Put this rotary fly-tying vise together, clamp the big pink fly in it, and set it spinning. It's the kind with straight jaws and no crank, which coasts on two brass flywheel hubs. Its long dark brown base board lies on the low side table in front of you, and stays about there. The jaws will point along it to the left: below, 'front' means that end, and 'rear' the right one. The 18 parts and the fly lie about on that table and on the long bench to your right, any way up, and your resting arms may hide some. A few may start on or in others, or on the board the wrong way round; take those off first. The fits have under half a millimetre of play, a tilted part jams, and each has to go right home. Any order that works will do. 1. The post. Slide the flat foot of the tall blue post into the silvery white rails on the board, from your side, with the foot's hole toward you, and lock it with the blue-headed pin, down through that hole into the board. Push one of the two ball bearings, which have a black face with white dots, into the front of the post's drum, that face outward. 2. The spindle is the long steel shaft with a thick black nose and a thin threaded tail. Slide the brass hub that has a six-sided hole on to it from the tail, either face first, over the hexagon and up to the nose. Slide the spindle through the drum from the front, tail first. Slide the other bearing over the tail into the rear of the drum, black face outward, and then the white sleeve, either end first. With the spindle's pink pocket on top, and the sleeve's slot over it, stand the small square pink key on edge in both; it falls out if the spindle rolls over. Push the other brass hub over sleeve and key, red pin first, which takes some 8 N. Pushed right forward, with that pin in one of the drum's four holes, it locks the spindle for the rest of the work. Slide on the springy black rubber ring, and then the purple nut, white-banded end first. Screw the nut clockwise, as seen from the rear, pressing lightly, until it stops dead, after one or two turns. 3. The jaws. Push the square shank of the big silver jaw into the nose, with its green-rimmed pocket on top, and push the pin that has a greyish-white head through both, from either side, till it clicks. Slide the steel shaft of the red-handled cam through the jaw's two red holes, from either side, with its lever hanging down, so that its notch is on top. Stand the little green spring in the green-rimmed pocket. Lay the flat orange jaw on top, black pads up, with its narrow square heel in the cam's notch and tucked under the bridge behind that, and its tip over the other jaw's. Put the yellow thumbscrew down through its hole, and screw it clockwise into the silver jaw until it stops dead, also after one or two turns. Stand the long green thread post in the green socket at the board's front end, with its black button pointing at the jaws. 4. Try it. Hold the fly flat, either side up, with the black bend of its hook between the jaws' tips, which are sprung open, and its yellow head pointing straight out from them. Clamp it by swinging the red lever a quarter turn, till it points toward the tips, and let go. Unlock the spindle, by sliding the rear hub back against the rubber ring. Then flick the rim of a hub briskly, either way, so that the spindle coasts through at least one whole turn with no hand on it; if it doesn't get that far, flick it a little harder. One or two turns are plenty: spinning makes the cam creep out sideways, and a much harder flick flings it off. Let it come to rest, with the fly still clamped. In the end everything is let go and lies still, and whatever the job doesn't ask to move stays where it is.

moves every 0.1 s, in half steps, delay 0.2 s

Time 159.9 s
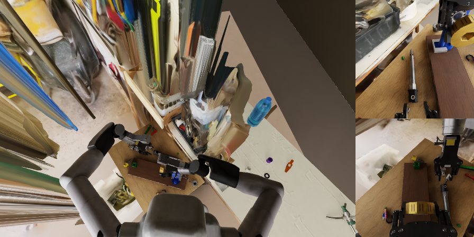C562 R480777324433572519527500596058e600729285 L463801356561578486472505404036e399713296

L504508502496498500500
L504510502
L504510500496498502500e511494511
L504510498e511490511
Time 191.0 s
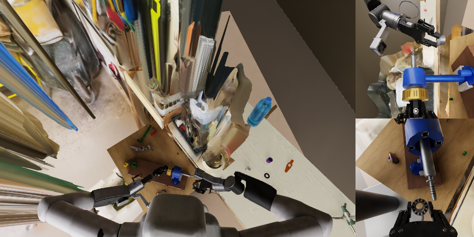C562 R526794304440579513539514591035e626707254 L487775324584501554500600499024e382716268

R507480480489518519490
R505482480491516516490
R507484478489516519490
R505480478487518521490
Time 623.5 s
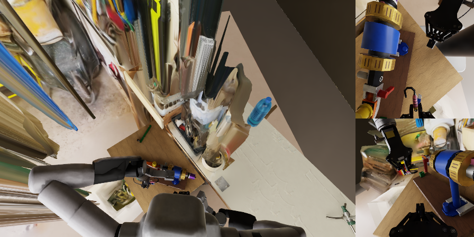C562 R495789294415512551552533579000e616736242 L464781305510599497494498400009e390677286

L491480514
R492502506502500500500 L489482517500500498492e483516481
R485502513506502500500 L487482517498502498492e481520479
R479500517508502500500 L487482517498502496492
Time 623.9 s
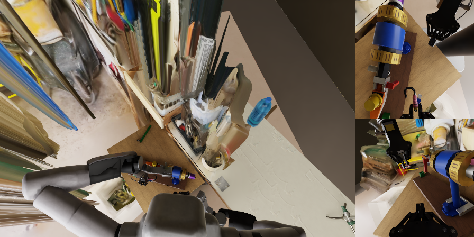C562 R495789294415512551552533579000e615736243 L462777308512599496493497400009e387676281

R477498517508502500500 L487482519
R477500519508502500500 L485480519500502498492
R477500519506502500500 L485480519498504498492e487514483
R479500519508502500500 L485480521e487520483
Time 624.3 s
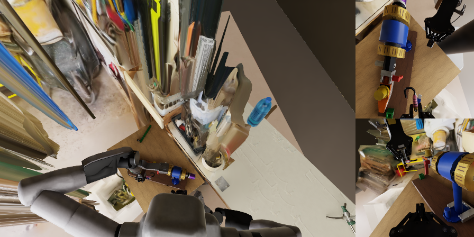C562 R492789296415510552553529580000e613740243 L459773311513599494490496401009e384678278

R483498515506502500500 L491486514500500496492
R483498515506502500500 L489492517500504498492
R481498517508500500500 L483496519498506500492
R479500519508502500500 L479496523496506502492
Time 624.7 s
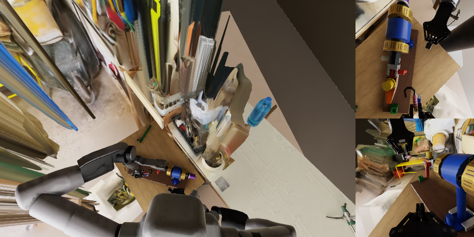C562 R488789299416509554554525580000e610743244 L456770315514599493488495401009e383680275

R477500521508502500500 L479496523496506502492
R477498519508502500500 L479496525498506502492
R479498521508502500500 L479498523498506502492
R477498519508502500500 L481498523498506502492
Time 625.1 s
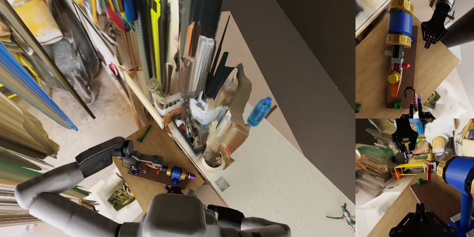C562 R484790301417506555555521581000e606747245 L452769319513599490483493402009e384679276

R483498515 L487498517
R483498515506502500500 L487504515498504504492
R483500517508502500500 L483512517496506506492
R479500519508502500500 L481516519494506506492
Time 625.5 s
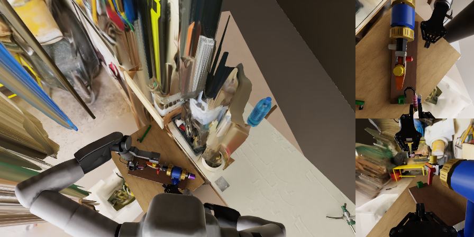C562 R480789304417504556556517581000e603750247 L449769323511599489480491402009e385678278

R479498519506502500500 L481516517494506506492
R477498519506502500500 L483516517496506506492
R477498519508502500500 L483518517496508506492
R477500519508502500500 L483518515494508506492
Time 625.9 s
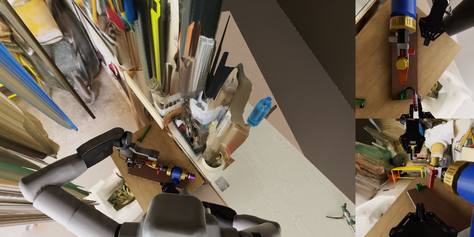C562 R476790307418502557557513581000e599753248 L445771327506599486476488404009e387677282

R483498517506502500500 L487514511496504506492
R481498517508502500500 L494510508498502504492
R479498519508502500500 L502510504496504504492
R475498521508502500500 L506510502496504504492
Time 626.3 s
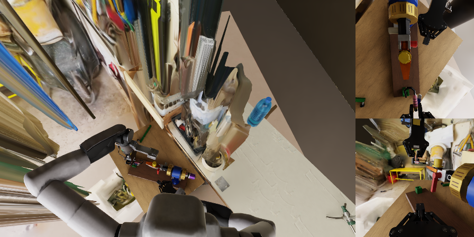C562 R472790309419500558558509581000e595755249 L443774330502599484472485405009e390676286

R475498523510502499500 L508510502
R473498523510502499500 L510508503498502502492
R473498523508502502500 L510508505498504504492
R481496517506502502500 L508506502
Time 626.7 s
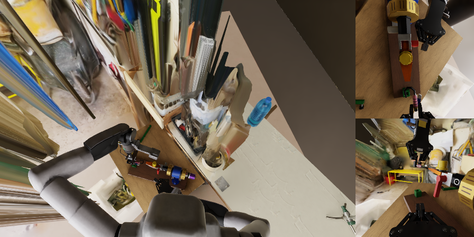C562 R468790313419497559559504581000e590758251 L443776331499598482471482406009e393676289

R493498510541504472500 L504502500
R498498506577506444500
R500496504589506435500
R500498504589506435500
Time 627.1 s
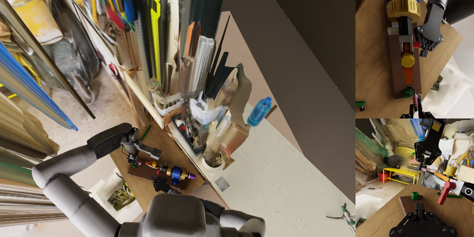C562 R465790315420495559559477577000e587759253 L444777331497598482469481407009e395676291

R500496504589506435500
R500496504587506436500
R500496502587506436500e504482546
R500496502589504435500e501480554
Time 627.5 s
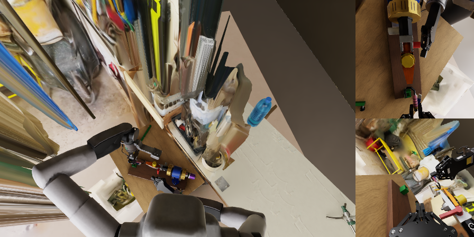C562 R465790315420495560533413536000e588757258 L444777331497598482469481407009e395676291

R510494501554504461500
R522492505519506489500
R528496501510506496500
R530496500510508496500
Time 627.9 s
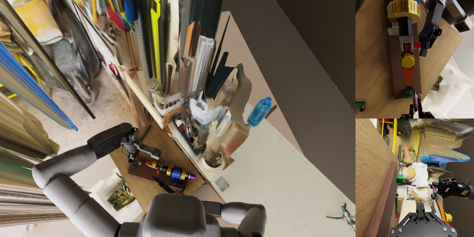C562 R466790315421494561499401489000e589754264 L444777331497598481469481407009e395676291

R524498501508506498500
R524498499506506498500
R528498501508508498500
R528496499508506498500
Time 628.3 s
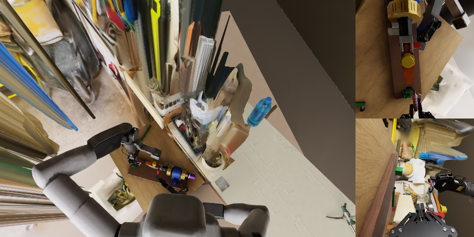C562 R472789316423492564496402483000e591753263 L444777331497598481469481407009e395676291

R524498499508506498500
R524498501508506498500
R516500499504504498500
R506494502502502496500
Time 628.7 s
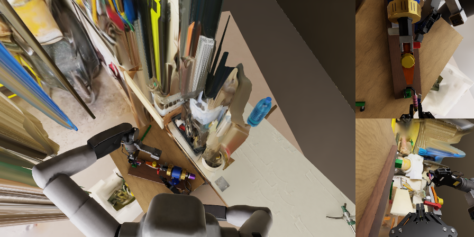C562 R477788316426489567494403477000e594753261 L444777331497598481469481407009e395676291

R500486502504500498500
R500480506504500498500
R500484506
R498484504504500498500
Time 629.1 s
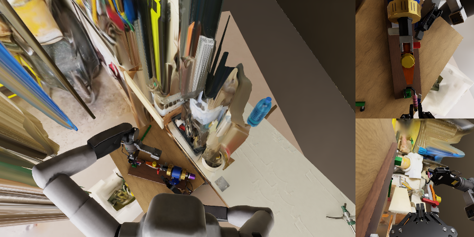C562 R478786315427489567492403475000e595752261 L444777331497598481469481407009e395676291

R500486504
R500490506
R500490504502502498500
R500490504
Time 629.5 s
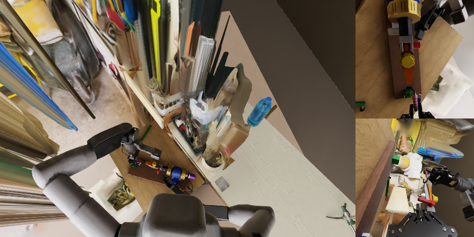C562 R478784316427489567491404474000e596751262 L444777331497598481469481407009e395676291

R500488502504500498500
R500490504
R500490504
R500490504
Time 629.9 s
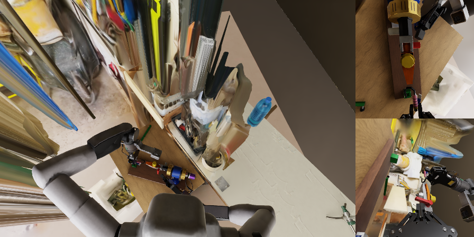C562 R478782316427489567489405472000e596750263 L444777331497598481469481407009e395676291

R500490504502500498500
R500490504
R500488504504500498500
R500490504
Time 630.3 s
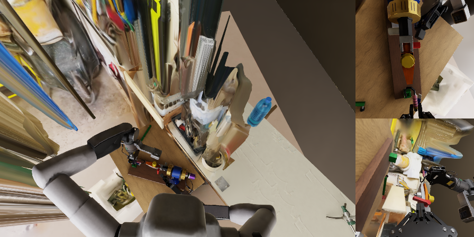C562 R478780316427489567488405472000e597749263 L444777331497598481469481407009e395676291

R500492504
R500494504
R500498504
hold
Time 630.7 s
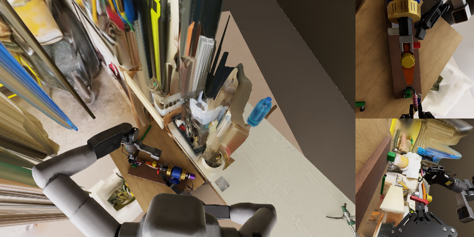C562 R478779317427489567488405471000e597749264 L444777331497598481469481407009e395676291

hold
L506502498508500494492
L512504497517498489492
L508502496514498491492
L508498494
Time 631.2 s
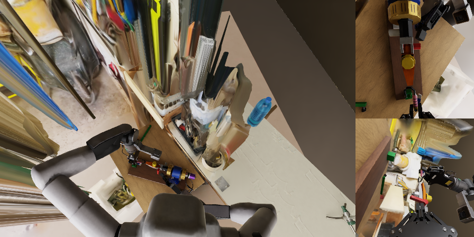C562 R478779317427489567487405470000e597749264 L445777331499599485469486406009e393676290

L510498497
L514498499
L514500497
L508500498
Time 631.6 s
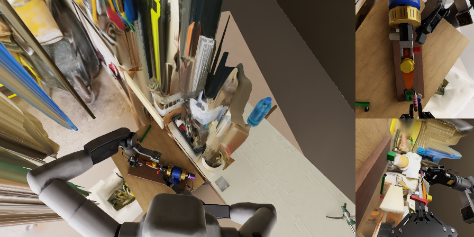C562 R478779317427489567487405470000e597749264 L447777331502599489470490405009e391677287

L504500498
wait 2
R492502500502502500500
R484504503
R482506499
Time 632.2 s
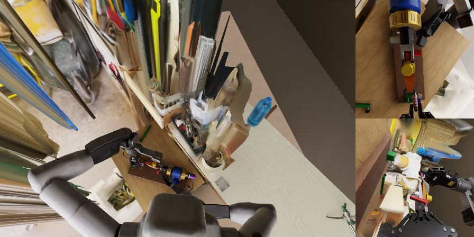C562 R478779317427488567487406470000e597749264 L448777330502599489470490405009e391677288

R486510499
R488512499
R490510499
R492508498
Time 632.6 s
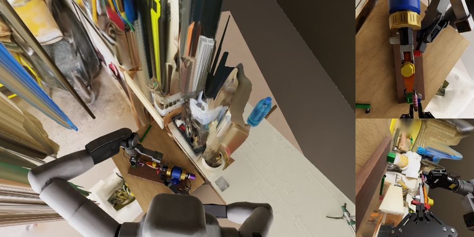C562 R475780318427488568487406469000e594751265 L448777330502599489469490405009e391677288

R492510498
R492510498
R492510498
R492508500
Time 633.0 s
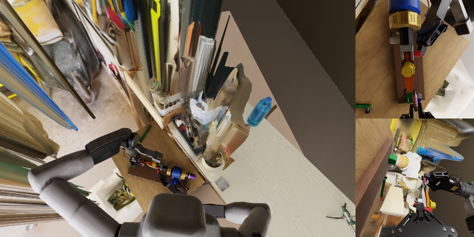C562 R473782318427488567487406469000e592752265 L448777330502599489469490405009e391677288

R492506500
R492504500
R492506500
R492506500
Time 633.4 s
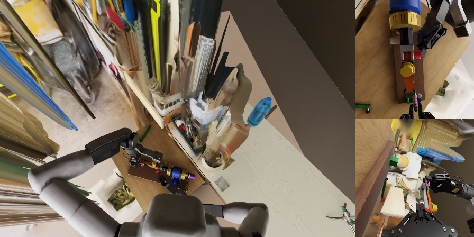C562 R472783318427488567487406469000e591753265 L448777330502599489470490405009e391677288

R492506500
R492500500
R492498500
R492496502
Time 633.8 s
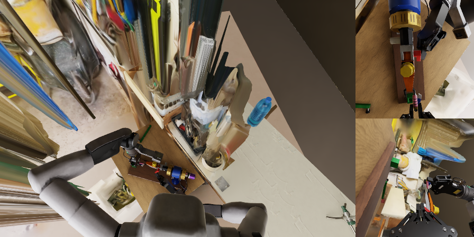C562 R470784318427488568487406469000e589754265 L448777330502599489470490405009e391677288

R492494502
R492494502
R494494502
R496496502
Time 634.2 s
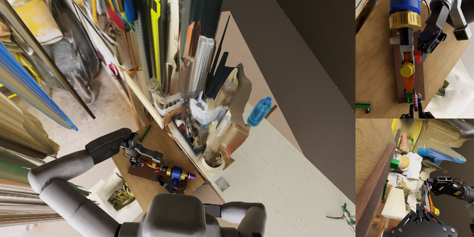C562 R469784319427489568487406470000e588754266 L448777330502599489470490405009e391677288

R498496500
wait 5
R494492506
R491486510
R489480511
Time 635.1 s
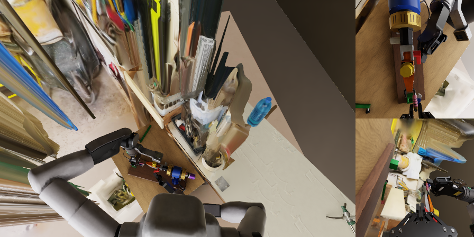C562 R469783319427489568487406470000e588754266 L448777330502599489470490405009e391677288

R488478509
R492486504
R498494502
hold
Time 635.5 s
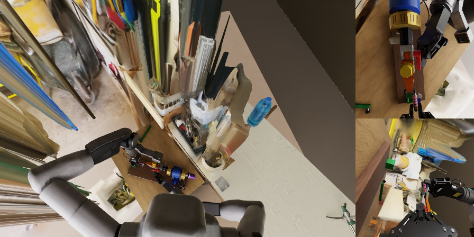C562 R467780321427489568487406470000e587754268 L448777330502599489470490405009e391677288

hold
R500494502
R500488502
R500486502
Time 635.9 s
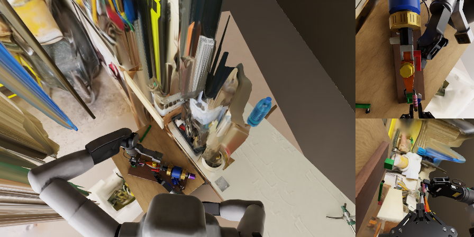C562 R466780321427488568487406470000e587753268 L448777330502599489470490405009e391677288

R500490504
R502496502
hold
hold
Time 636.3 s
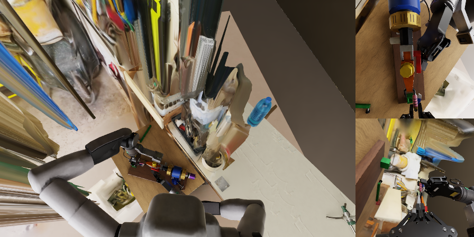C562 R466777321427488567487406470000e588753269 L448777330502599489470490405009e391677288

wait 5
R500508498
R498514496
R497520490 L500500500500500500516
R495520486 L500500500500500500516
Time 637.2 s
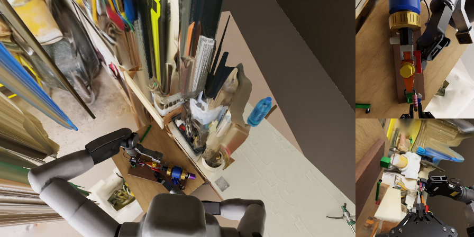C562 R466778321427488568487406469000e588753269 L448777330502599489469490405009e391677288

R495520486 L500500500500500500512
R495516488
R496510492 L500496500
R496506494 L500490502
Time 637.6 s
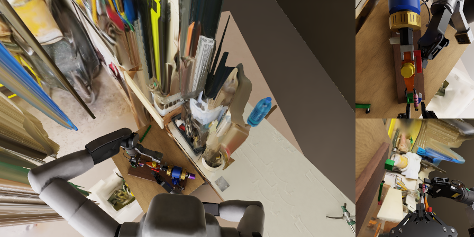C562 R466781320427488568487406469000e587754267 L448777330502599489469490405023e391677288

R498502496 L500490502
R498502496 L500490502
R498502496 L500490502
R498502496 L500488502
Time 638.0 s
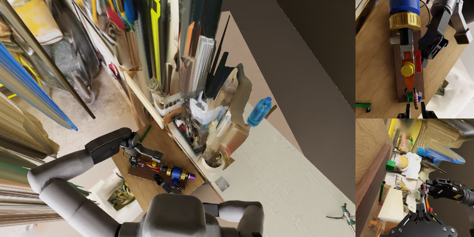C562 R466782319427488568487406469000e586754267 L448776330502599489469490405023e391676288

R498502496 L500488502
R498502496 L500488502
L502490502
L502490502
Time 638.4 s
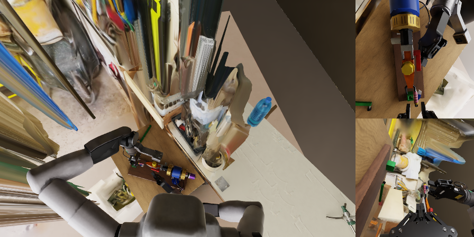C562 R466782319427488568487406469000e586754267 L448774331502599489469490405023e391676287

L500490502
L500488502
L500488502
L500490502
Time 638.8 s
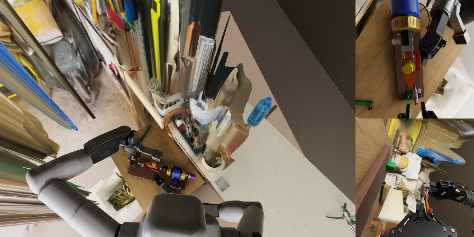C562 R466782319427488568487406469000e586755267 L448772331502599489469490405023e391675287

L500490502
L500492500
L500496500
hold
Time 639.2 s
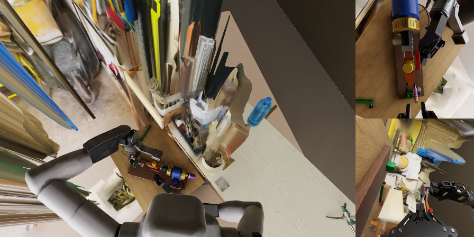C562 R466782319427488568487406469000e586755267 L448771331502599489469490405023e391675286

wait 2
L499486516502490498500
L500472530506480494500
L498482546510470492500
L499498552509466490500
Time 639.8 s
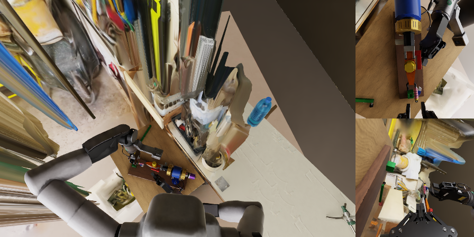C562 R466782319427488568487406469000e586755267 L449769332504599490473491404023e391675286

L499508550507466490500
L498510548507464490500
L498514548508464492500
L496516548510464492500
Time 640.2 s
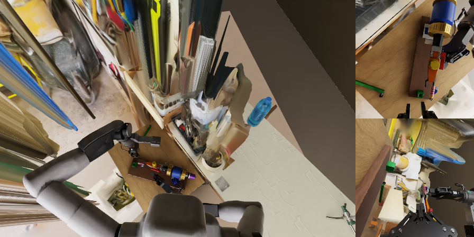C562 R466782319427488568487406469000e586755267 L449768342512599498496499400023e389677285

L498520548509466490500
L496524546507466490500
L496528546507464490500
L496530546507464490500
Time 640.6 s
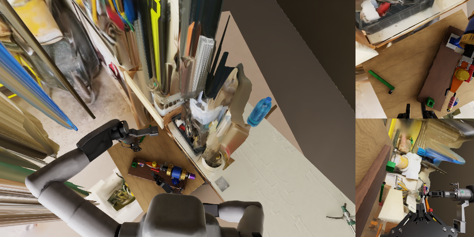C562 R466782319427488568487406469000e586755267 L449771352519598509521505402023e388682285

L496536546507464490500
L496538546507466490500
L496542544505466490500
L496544544506466492500
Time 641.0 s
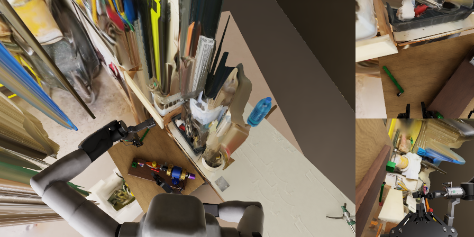C562 R466782319427488568487406469000e586755267 L450776363523595521546508412023e388688287

L500548544508466492500
L502552544507466490500
L500556542505466490500
L498558544505466490500
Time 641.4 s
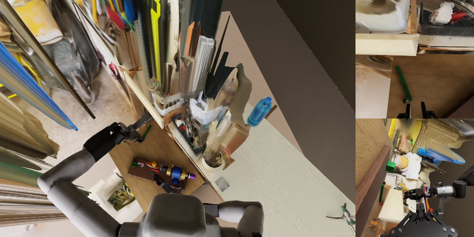C562 R466782319427488568487406469000e586755267 L449784373523592532567509427023e390695289

L499538524504482496500e510538507
L499534520504484496500e510536505
L501534528506478494500
L501540524504480494500
